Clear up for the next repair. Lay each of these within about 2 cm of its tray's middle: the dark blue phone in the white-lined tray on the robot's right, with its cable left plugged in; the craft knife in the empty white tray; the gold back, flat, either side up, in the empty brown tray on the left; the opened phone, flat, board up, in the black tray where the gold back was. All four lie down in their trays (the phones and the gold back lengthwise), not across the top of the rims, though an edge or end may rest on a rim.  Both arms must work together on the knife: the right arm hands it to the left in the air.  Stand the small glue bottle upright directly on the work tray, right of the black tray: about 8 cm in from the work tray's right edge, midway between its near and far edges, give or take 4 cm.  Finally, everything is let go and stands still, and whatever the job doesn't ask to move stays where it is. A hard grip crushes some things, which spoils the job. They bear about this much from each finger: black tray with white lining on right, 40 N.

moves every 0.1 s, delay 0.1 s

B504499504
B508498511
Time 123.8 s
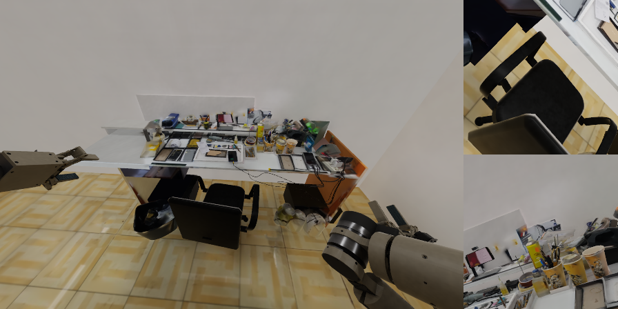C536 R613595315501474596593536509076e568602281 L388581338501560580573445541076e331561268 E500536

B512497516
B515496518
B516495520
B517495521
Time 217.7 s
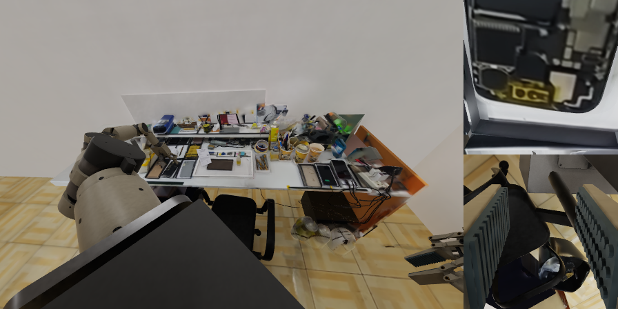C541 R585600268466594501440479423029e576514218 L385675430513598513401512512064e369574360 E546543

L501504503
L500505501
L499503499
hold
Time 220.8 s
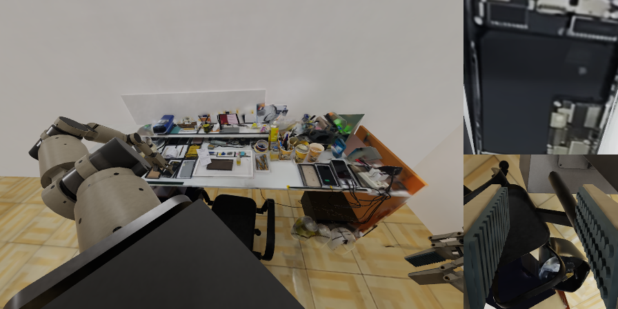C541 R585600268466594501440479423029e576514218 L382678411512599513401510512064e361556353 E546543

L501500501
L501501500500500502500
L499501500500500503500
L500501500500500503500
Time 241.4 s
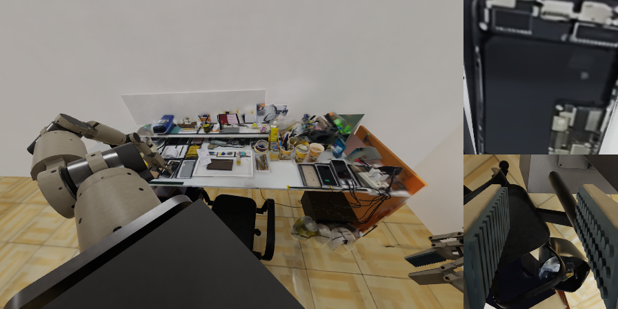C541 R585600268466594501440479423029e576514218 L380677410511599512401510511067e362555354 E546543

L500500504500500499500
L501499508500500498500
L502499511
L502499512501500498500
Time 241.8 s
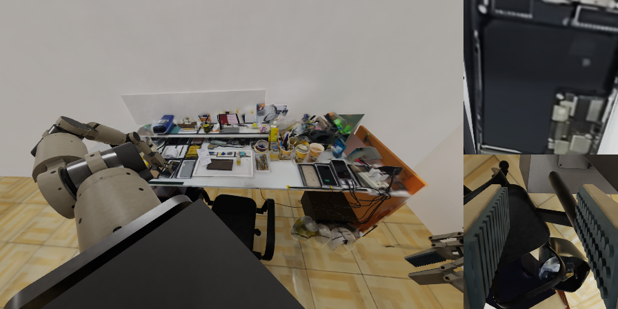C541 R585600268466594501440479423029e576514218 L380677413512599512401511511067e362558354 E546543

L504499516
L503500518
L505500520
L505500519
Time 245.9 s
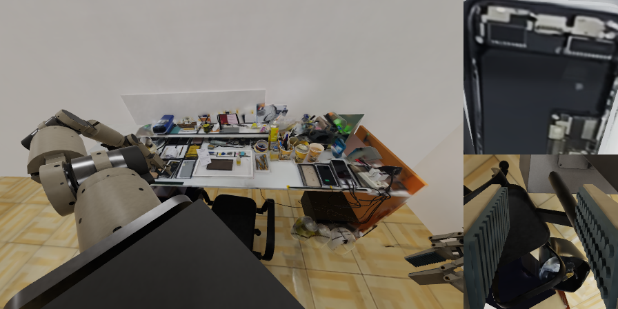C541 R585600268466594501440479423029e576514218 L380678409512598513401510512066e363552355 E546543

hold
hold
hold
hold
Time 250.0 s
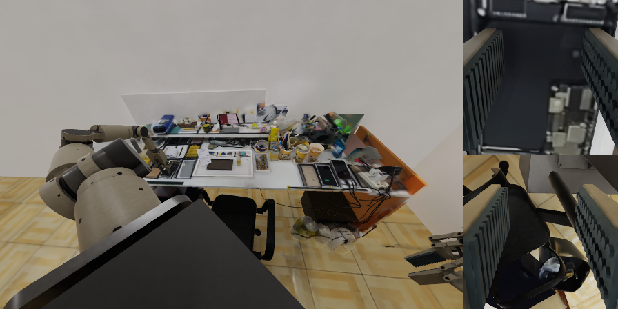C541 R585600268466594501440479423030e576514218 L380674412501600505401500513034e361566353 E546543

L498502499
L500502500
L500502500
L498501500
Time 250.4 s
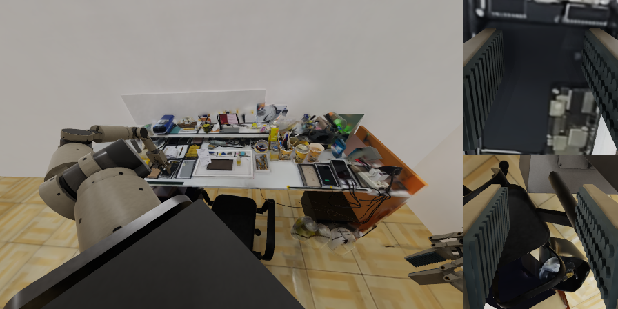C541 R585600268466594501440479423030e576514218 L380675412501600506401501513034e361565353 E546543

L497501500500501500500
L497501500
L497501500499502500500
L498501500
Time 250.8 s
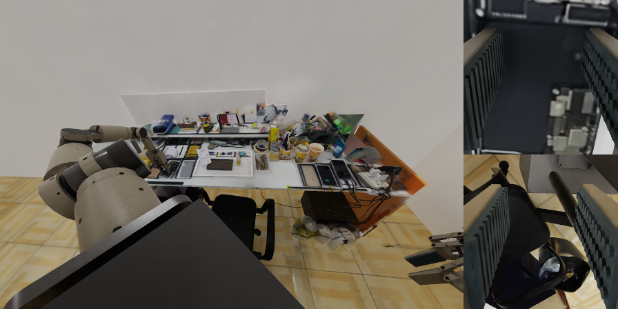C541 R585600268466594501440479423030e576514218 L379675412502600506401501515034e361565353 E546543

hold
hold
hold
L499500500
hold
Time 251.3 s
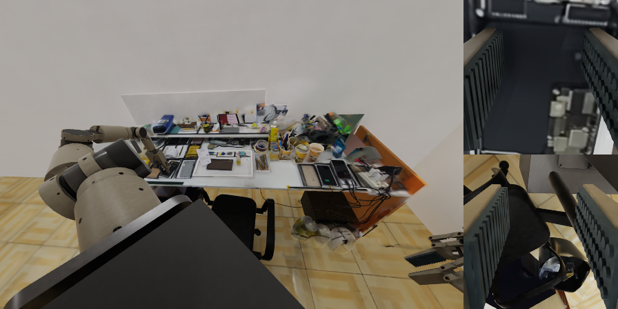C541 R585600268466594501440479423030e576514218 L379675412502600505401501515034e361566353 E546543

L500497500500500501517
L500494500500500501517
L501496508501499498522
L502499514502499496513
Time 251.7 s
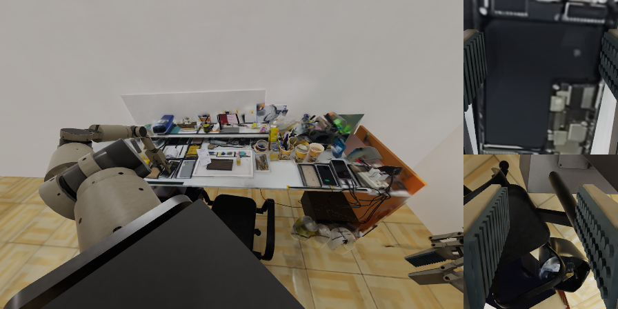C541 R585600268466594501440479423030e576514218 L379674413502600505401501515052e361566353 E546543

L504500518503499495512
L505501520503498495506
L505502520503498495507
L505501521503499495505
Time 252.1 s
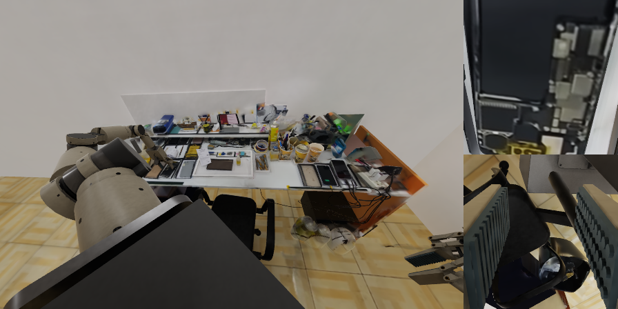C541 R585600268466594501440479423030e576514218 L380674421509599510401507513066e362571354 E546543

L504501517502499497505
L504502514501499498500
L503502512
L503501511
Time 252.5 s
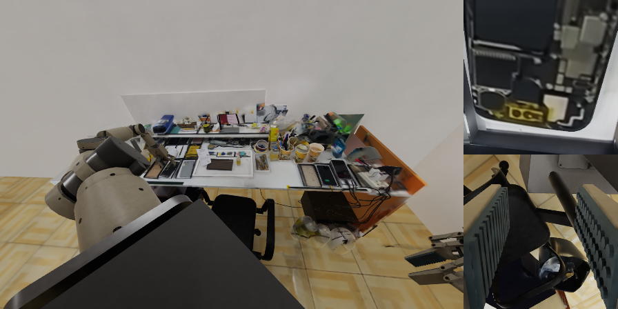C541 R585600268466594501440479423030e576514218 L382674428513598512401511512071e366577356 E546543

L502500506
L501500502
hold
hold
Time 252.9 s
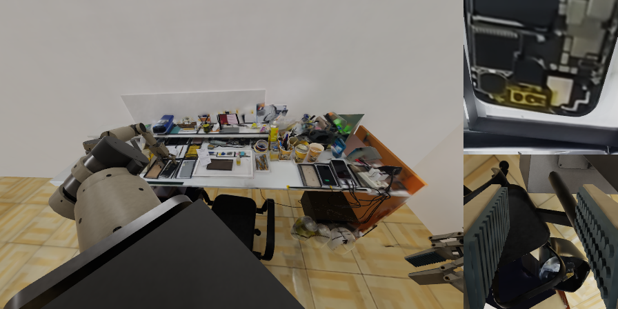C541 R585600268466594501440479423030e576514218 L382674430513598513401512512071e368579358 E546543

hold
L500501500500501500494
L500501500500501500494
L500500500500500500495
hold
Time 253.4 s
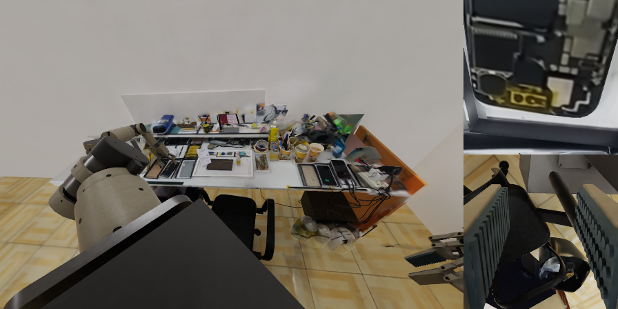C541 R585600268466594501440479423030e576514218 L382675430513598513401512512067e368580358 E546543

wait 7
L501501502
L501502503499499499500
L501504502
L501505501
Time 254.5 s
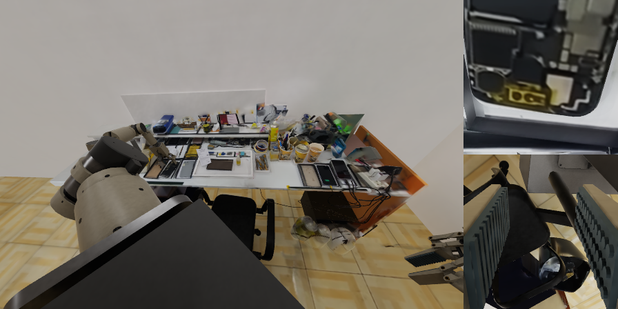C541 R585600268466594501440479423030e576514218 L382675431514598512401513512066e369581359 E546543

L500503500
hold
hold
hold
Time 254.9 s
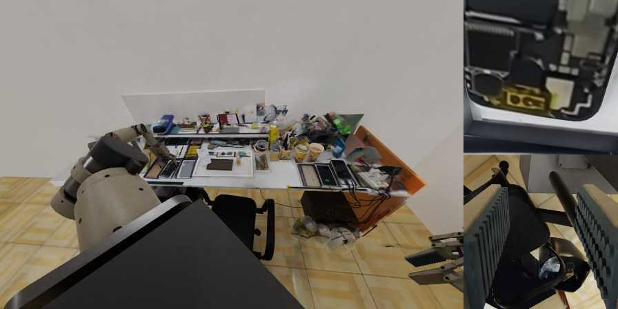C541 R585600268466594501440479423030e576514218 L382676431514598512401513511066e369581359 E546543

L500502497501501500500
L500504494
L497503488
L496501484
L495501483
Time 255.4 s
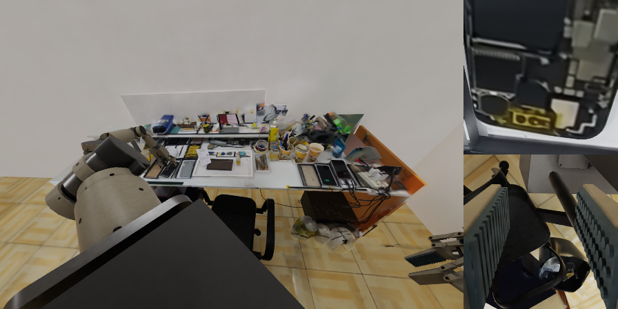C541 R585600268466594501440479423030e576514218 L383677427515598513402513513066e366579356 E546543

L495501484
L496501485499500501500
L496501486
L497501487500500501500
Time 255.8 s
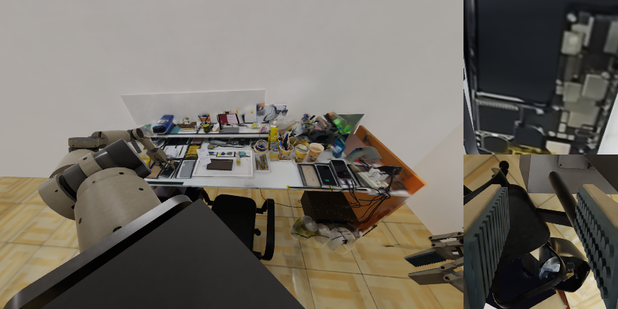C541 R585600268466594501440479423030e576514218 L381677421514598513402513513066e361573353 E546543

L497501486
L496501487500500502500
L496501489
L498501490
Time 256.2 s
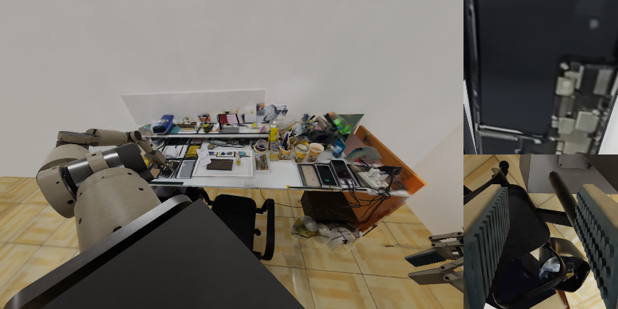C541 R585600268466594501440479423030e576514218 L380678416513598513401511513066e359567351 E546543

L498501491
L498500491
L498500491499500502500
L498501495
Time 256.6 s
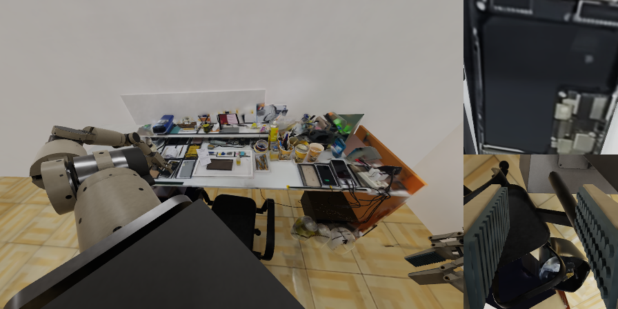C541 R585600268466594501440479423030e576514218 L380678412512598513401510512066e358562351 E546543

hold
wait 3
L499500500
L498500500
hold
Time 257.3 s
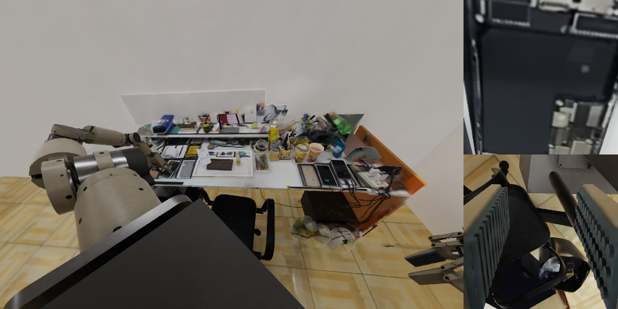C541 R585600268466594501440479423030e576514218 L380678411511599513401509512066e359561351 E546543

L499501500501500501500
L499501500501500502500
hold
L500501500500500502500
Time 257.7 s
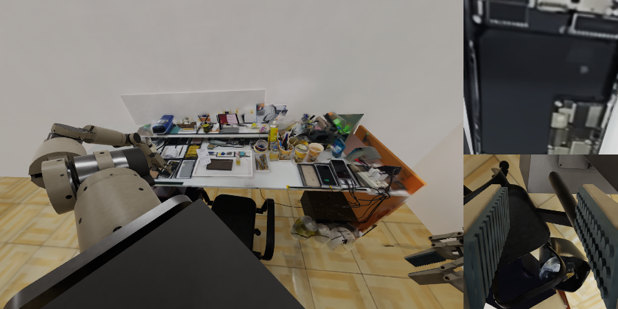C541 R585600268466594501440479423030e576514218 L379678411509599513401508512065e359560351 E546543

hold
hold
hold
hold
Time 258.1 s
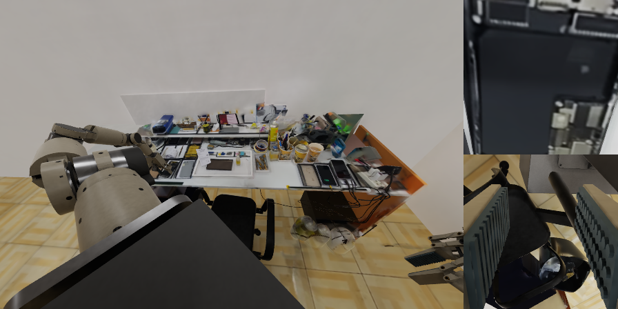C541 R585600268466594501440479423030e576514218 L379678411508599513401507513065e359560351 E546543

hold
hold
hold
hold
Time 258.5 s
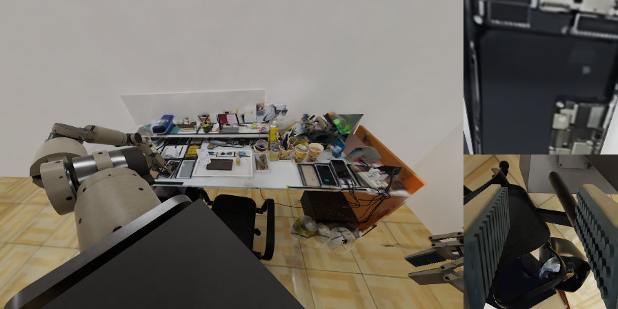C541 R585600268466594501440479423030e576514218 L379678411508599513401506513065e359560352 E546543

L499501500500499502500
hold
L500500500501500501500
L499501499501500502500
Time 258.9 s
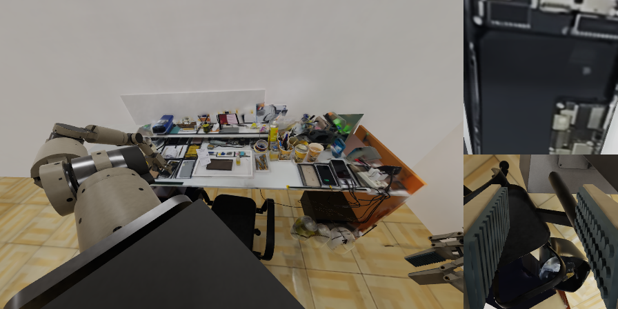C541 R585600268466594501440479423030e576514218 L379678412506599514401505512065e359560352 E546543

L498501499500500503500
hold
L500500501500499502500
L499501500
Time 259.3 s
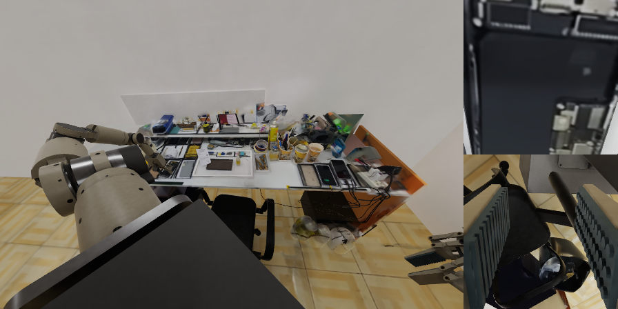C541 R585600268466594501440479423030e576514218 L379678411504599513401502512065e360560352 E546543

hold
hold
hold
hold
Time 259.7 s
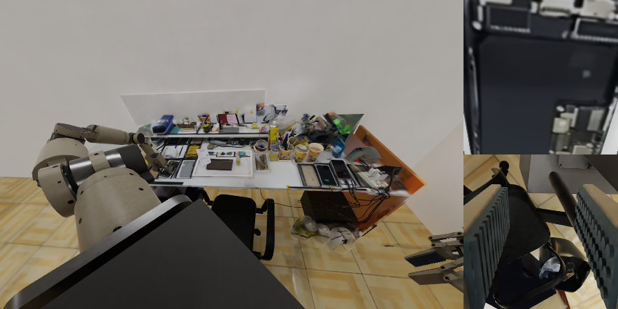C541 R585600268466594501440479423030e576514218 L379679412503599514401501512065e360561352 E546543

hold
hold
hold
hold
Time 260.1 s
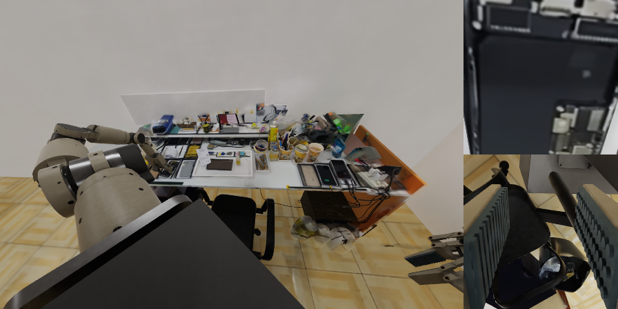C541 R585600268466594501440479423030e576514218 L379679412503599514401501512065e360561352 E546543

hold
L499499499500500501490
L499499499500500501490
L499500500500500500487
L499500500500500500487
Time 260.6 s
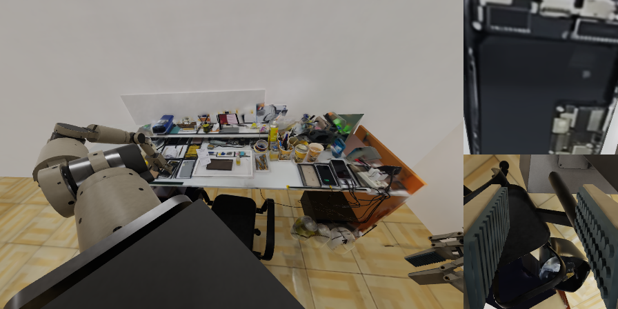C541 R585600268466594501440479423030e576514218 L379678411502599514401501512064e360560352 E546543

L499500500500500500487
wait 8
L500496499
L500492499
L501489499
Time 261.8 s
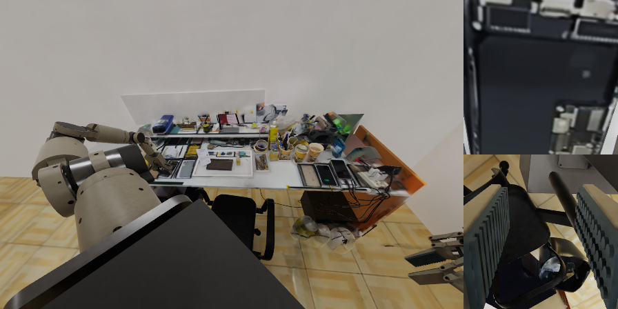C541 R585600268466594501440479423030e576514218 L379677412502599514401501511064e360558353 E546543

L502487498
L509483497500503501490
L516479497500506501490
L526486504501513500490
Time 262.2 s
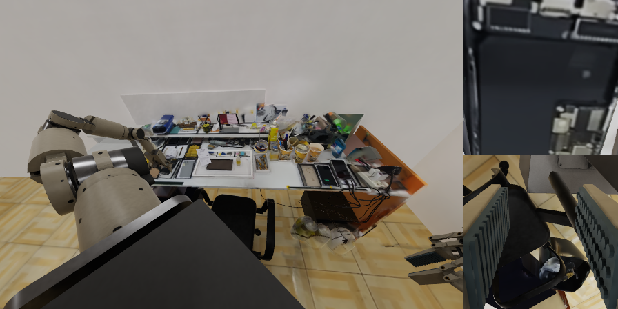C541 R585600268466594501440479423030e576514218 L383670411502599514401500515064e361553353 E546543

L532495507501520500490
L541495513502521497490
L540495513501522498490
L541496513501523499490
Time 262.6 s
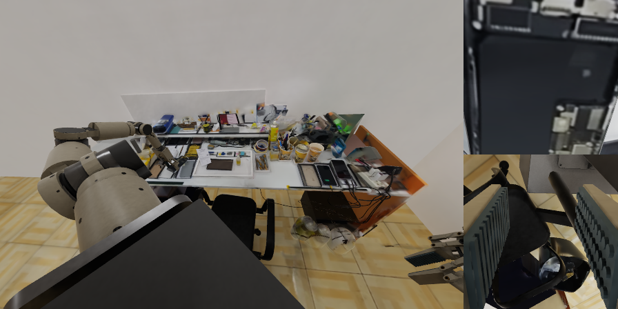C541 R585600268466594501440479423030e576514218 L396667413506599513410500544064e360565353 E546543

L542496513501523499490
L542497512501522499490
L544497512501522500490
L544498511500522500490
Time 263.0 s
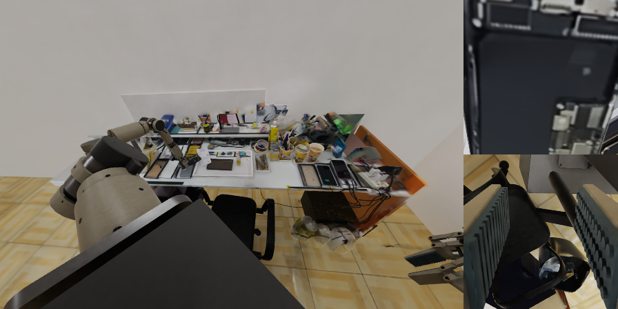C541 R585600268466594501440479423030e576514218 L413666418510599510432499573064e369580359 E546543

L545499511500522500490
L545500510500522501490
L546501510499522501490
L546501510499522501490
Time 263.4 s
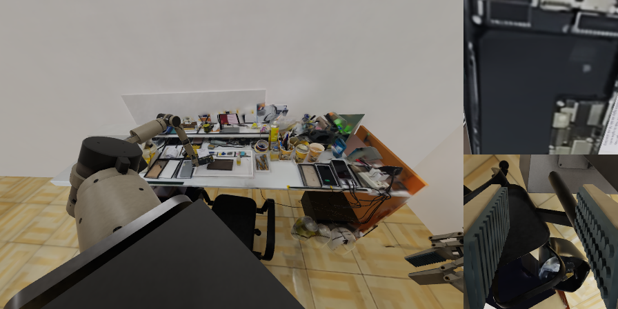C541 R585600268466594501440479423030e576514218 L432667422511599506462499592064e385588368 E546543

L547500510499522501490
L543500509499521502490
L541500508500520501490
L529507506500513500490
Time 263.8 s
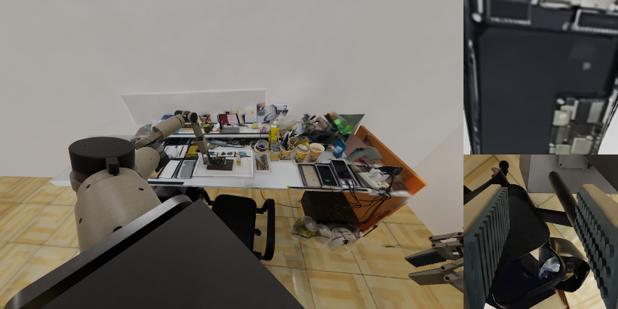C541 R585600268466594501440479423030e576514218 L451667426509600500495500600064e404590375 E546543

L516514503500507501490
L507516501500504501490
L502515500
L500512499
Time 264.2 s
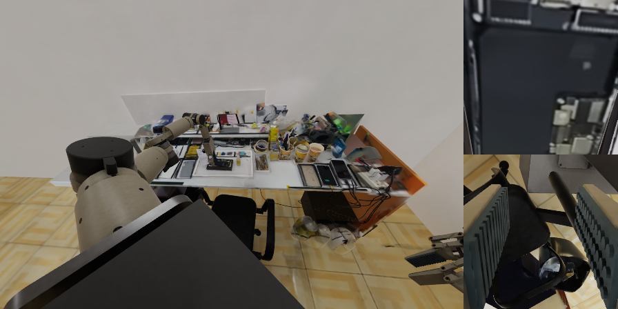C541 R585600268466594501440479423030e576514218 L458673428508600500505500600064e414591377 E546543

L500509499
L500504500
hold
hold
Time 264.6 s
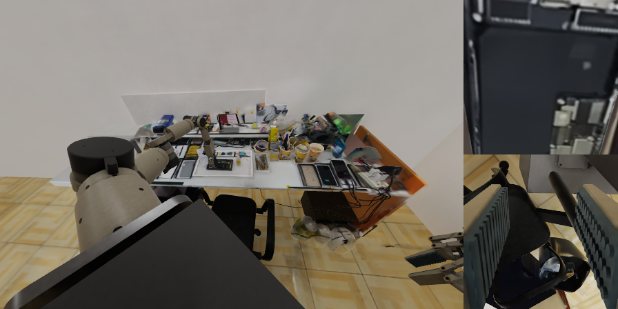C541 R585600268466594501440479423030e576514218 L458676428508600500505500600064e415592376 E546543

hold
L500500500500500500514
L500500500500500500511
L500500500500500500509
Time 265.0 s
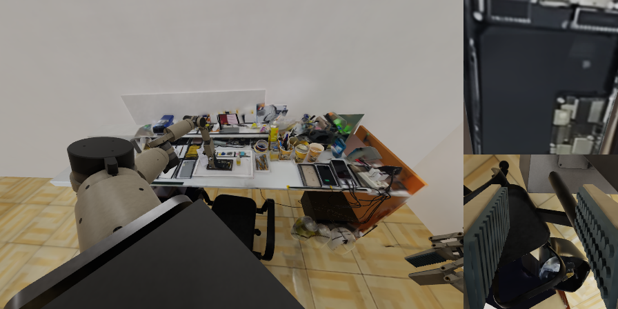C541 R585600268466594501440479423030e576514218 L458676428508600500505500600069e415592376 E546543

hold
hold
hold
hold
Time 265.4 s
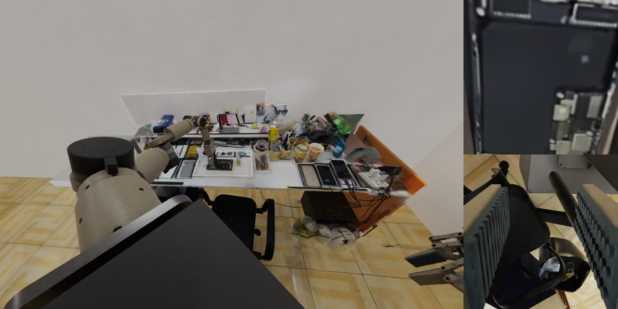C541 R585600268466594501440479423030e576514218 L458676428508600500505500600074e415592376 E546543

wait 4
L500493500
L500486500
L498475498
L497466496
L491465486
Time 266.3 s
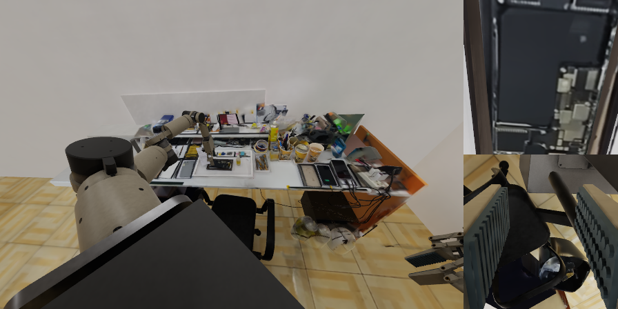C541 R585600268466594501440479423030e576514218 L457667427508600499506500600074e411589377 E546543

L486466475
L483471472
L484474471
L488481479
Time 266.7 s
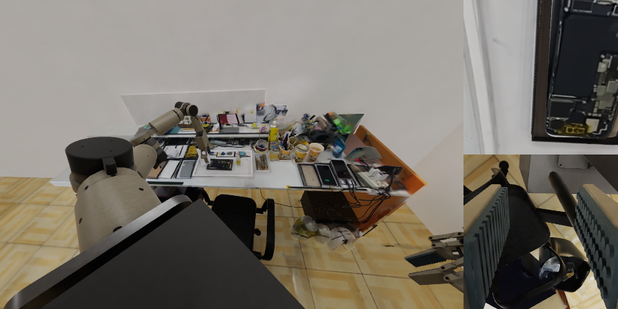C541 R585600268466594501440479423030e576514218 L452653415508600499506500600074e399586375 E546543

L492488487
L496494494
hold
hold
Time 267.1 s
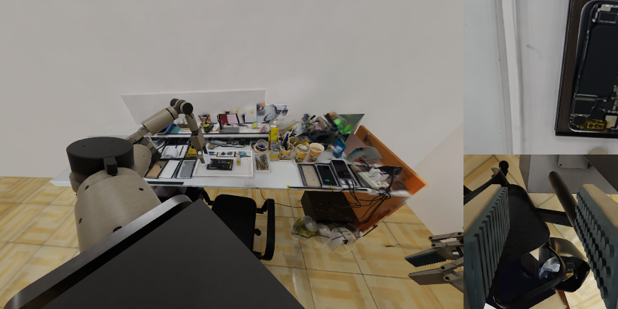C541 R585600268466594501440479423030e576514218 L449649410508600500506500600074e394585374 E546543

hold
hold
hold
hold
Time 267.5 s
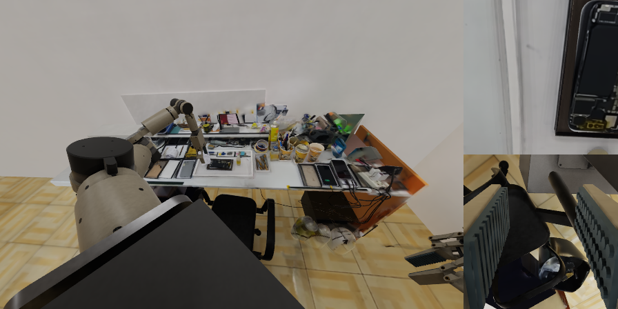C541 R585600268466594501440479423030e576514218 L449649411508600500506500600074e394585374 E546543

hold
hold
hold
hold
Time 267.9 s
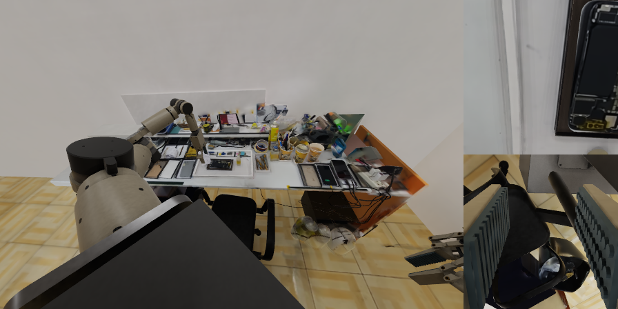C541 R585600268466594501440479423030e576514218 L449649411508600500505500600074e394585374 E546543

hold
hold
hold
hold
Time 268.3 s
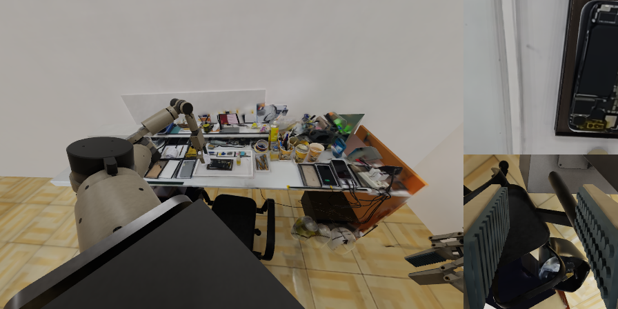C541 R585600268466594501440479423030e576514218 L449649411508600500505500600074e394585374 E546543

done
